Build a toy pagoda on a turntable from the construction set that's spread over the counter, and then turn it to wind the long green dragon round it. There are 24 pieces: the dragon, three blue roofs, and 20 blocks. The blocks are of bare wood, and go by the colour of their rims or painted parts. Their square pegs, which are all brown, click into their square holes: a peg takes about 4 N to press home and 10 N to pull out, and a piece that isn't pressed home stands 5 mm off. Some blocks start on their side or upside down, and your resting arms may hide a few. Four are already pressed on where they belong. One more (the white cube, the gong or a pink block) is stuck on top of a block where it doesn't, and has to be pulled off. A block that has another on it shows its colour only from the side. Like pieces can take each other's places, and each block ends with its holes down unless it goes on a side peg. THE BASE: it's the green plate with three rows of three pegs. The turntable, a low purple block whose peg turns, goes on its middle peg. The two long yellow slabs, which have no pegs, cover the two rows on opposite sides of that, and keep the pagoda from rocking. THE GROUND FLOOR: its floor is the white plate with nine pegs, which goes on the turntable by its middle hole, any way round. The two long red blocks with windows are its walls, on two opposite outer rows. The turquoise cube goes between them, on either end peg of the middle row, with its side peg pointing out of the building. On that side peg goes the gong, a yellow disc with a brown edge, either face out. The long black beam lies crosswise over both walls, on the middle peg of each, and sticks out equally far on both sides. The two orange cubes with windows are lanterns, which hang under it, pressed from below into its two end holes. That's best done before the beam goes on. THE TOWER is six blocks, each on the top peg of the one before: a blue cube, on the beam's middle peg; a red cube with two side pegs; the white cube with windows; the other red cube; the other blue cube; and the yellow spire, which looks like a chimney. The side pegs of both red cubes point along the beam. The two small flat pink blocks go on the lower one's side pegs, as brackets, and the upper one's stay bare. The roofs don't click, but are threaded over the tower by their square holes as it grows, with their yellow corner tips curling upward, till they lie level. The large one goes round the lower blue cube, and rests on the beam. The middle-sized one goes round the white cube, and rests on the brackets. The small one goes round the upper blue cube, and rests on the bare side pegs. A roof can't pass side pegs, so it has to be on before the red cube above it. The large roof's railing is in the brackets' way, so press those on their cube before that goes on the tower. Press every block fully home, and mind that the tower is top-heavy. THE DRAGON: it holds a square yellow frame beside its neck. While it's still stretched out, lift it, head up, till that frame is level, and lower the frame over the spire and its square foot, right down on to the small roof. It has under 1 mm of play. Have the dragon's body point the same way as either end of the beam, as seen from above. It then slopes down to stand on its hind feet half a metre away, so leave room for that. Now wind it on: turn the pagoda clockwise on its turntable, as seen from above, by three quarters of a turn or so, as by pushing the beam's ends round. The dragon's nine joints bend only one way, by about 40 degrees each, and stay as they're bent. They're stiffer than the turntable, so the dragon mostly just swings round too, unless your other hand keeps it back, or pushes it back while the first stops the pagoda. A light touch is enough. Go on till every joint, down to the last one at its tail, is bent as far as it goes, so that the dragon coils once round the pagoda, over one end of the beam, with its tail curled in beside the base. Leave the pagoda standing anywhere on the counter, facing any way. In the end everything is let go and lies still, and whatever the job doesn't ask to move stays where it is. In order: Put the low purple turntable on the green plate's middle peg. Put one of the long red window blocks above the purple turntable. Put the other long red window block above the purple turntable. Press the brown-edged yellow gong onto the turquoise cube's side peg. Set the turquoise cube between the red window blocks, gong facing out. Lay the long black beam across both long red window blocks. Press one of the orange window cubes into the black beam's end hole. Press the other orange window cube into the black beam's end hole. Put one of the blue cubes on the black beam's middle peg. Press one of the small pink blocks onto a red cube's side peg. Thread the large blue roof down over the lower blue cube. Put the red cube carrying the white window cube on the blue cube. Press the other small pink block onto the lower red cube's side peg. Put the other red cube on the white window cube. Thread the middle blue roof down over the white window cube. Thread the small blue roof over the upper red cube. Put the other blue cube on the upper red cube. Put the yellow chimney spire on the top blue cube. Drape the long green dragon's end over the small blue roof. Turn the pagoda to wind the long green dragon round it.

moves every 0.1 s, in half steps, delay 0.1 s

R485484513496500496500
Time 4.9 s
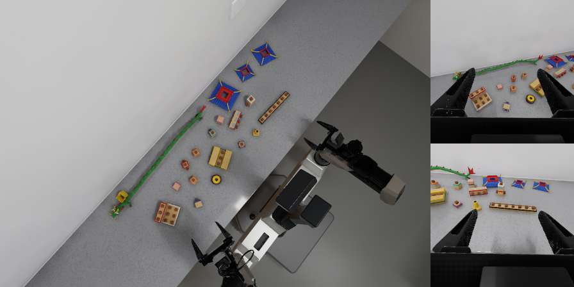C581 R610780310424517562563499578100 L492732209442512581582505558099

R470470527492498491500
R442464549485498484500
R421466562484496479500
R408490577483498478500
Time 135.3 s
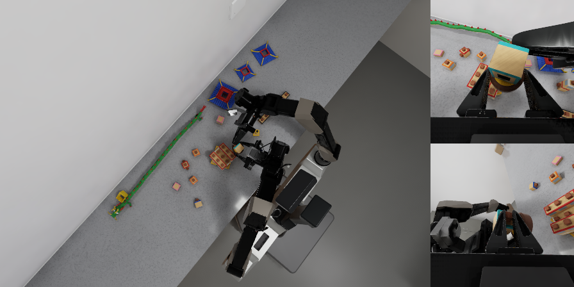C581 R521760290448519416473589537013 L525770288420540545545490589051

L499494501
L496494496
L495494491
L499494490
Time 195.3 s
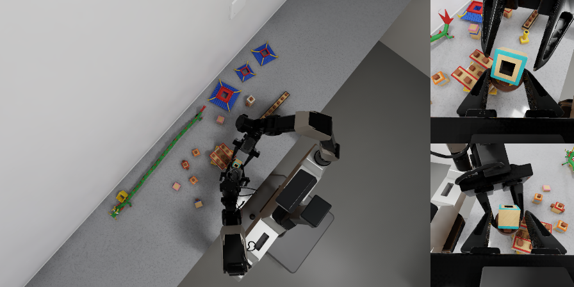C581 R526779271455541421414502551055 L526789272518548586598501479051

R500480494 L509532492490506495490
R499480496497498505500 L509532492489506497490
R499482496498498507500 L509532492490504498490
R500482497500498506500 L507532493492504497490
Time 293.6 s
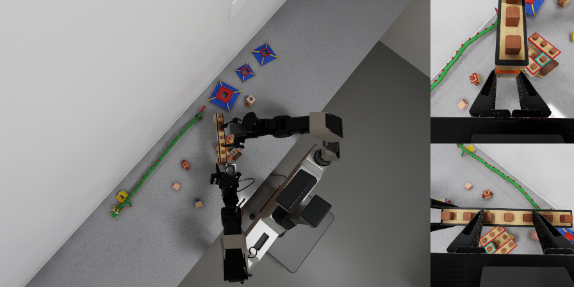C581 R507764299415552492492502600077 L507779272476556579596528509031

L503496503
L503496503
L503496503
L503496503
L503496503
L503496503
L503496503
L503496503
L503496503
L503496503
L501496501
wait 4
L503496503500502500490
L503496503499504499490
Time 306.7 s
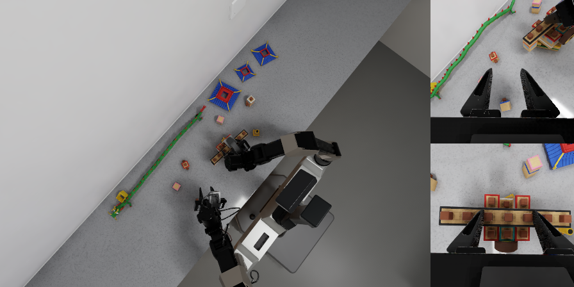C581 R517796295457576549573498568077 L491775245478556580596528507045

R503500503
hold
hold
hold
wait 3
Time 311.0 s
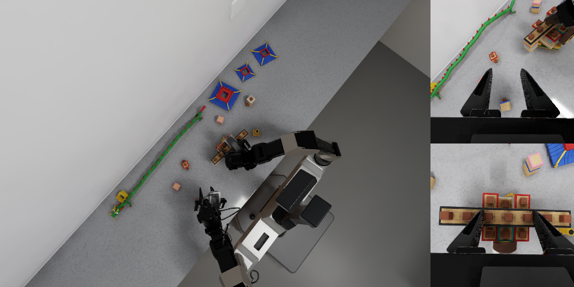C581 R518798295457577548573498568077 L491775245478556580596528507045

R500502503
hold
R501500499
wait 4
R506514498499498496490
R510530496499498493490
R514542495499498490490
R519554491498496486490
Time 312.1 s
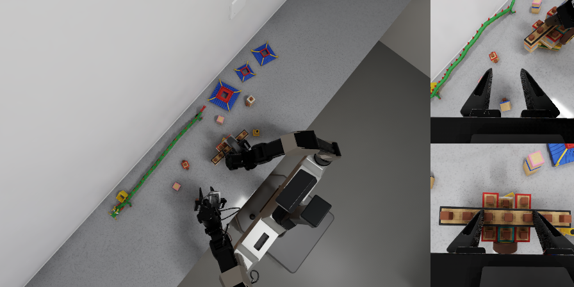C581 R518799295457576548573499568077 L491775245478556580596528507045

R519550491501496486490
R519546491503496489490
R519546491503496489490
R517542493499496487490
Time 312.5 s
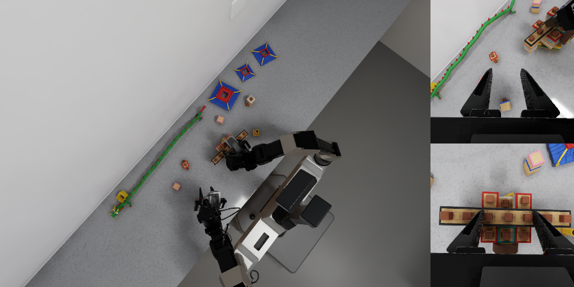C581 R518800295455574550573498568077 L491775245478556580596528507045

R516542494493498480490
R514542495486498475490
R516542494489498478490
R516542494495496483490
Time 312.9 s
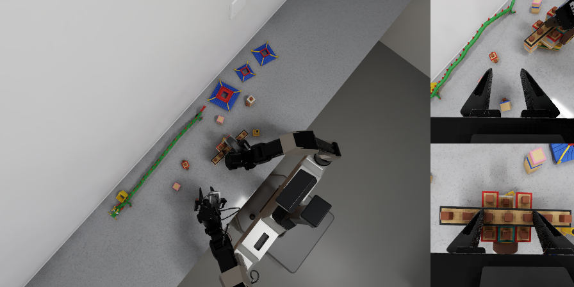C581 R518800295458578547573499568077 L491775245478556580596528507045

R516542494501496489490
R517542493503496492490
R507516496504500499490
R497492500502502506490
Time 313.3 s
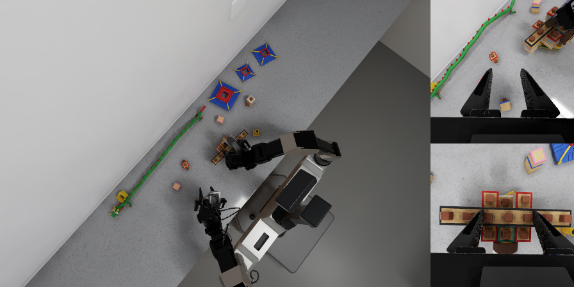C581 R518800295457577547573499569077 L491775245478556580596528507045

R499494501
hold
hold
hold
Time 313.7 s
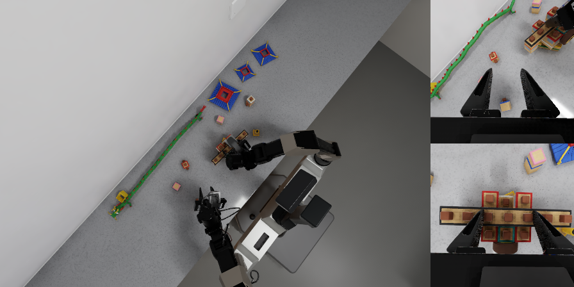C581 R518800295457577547573499568077 L491775245478556580596528507045

R494500490500492500490
R483498478500482500490
R476496470499474501490
R471496464497472503490
R470498460497472503490
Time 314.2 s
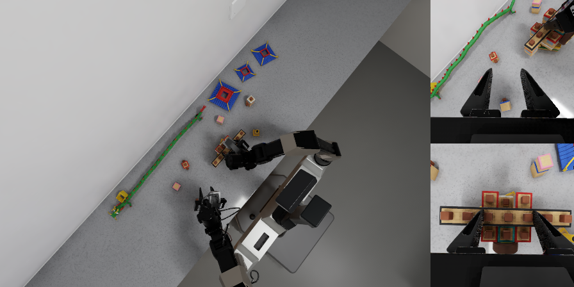C581 R515800292452577542563497578077 L491775245478556580596528507045

R471496459497472503490
R481498469497484503490
R490500480497494503490
R495500486
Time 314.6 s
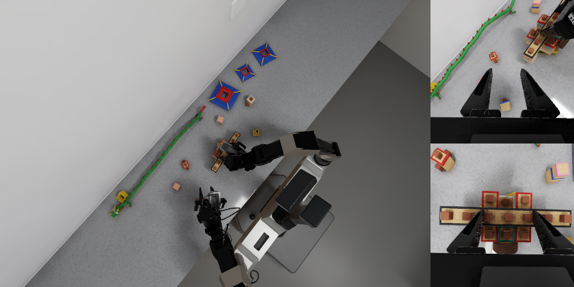C581 R513800289448577537554497584077 L491775245478556580596528507045

R494500487
R494500487
R494500487
R494500487
R494500487
R494500487
R494500487
R495500488
R496500490
R496500490
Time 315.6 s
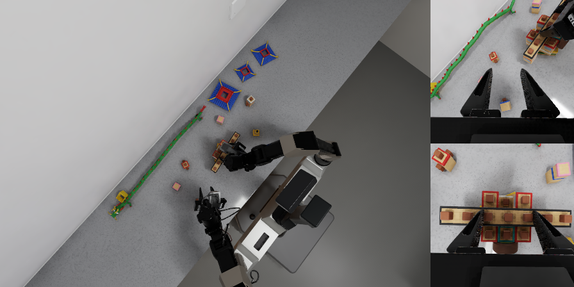C581 R512800288447577536554498584077 L491775245478556580596528507045

R498500491
R499500493
R498500494
R498500494
R498500494
R498500494
R499500493
R498500494
R499500496
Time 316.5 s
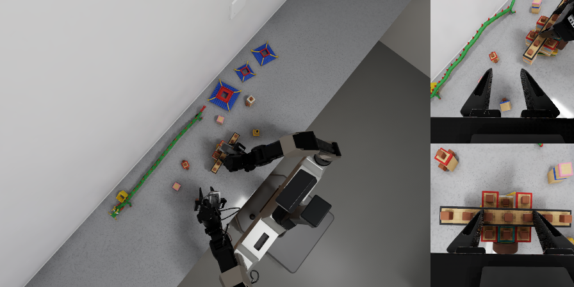C581 R512800287447577535553498585077 L491775245478556580596528507045

hold
hold
R501500499500512500490
R503500500500526500490
R503500500501530499490
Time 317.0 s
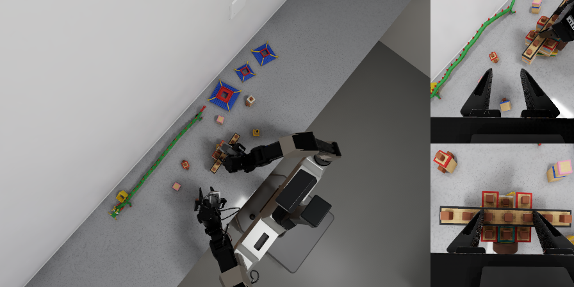C581 R512800287450577540561499579077 L491775245478556580596528507045

R500500500501530499490
R499498501500518500515
R497498500500504500515
R501498501500500500512
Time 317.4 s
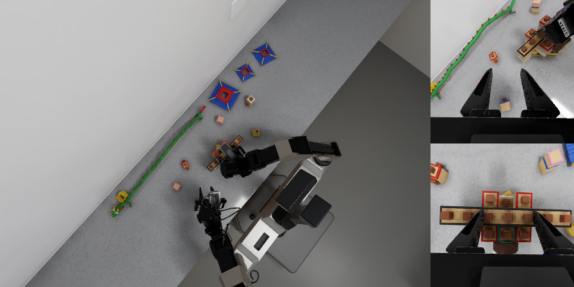C581 R512800286455577545570499571090 L491775245478556580596528507045

R502498509
R502498509
R502496509
R504498510
R510480505
R513462499
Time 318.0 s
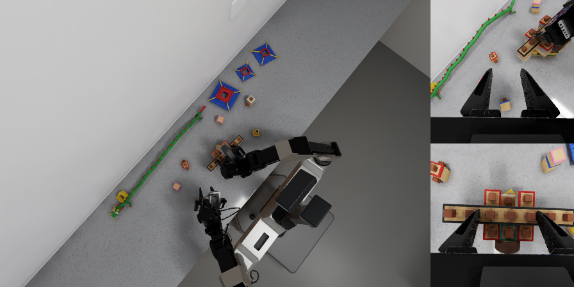C581 R512800286455577545570499571091 L491775245478556580596528507045

R517440498
R518424505503500503500
R507450556507492507500
R494482604506486510500
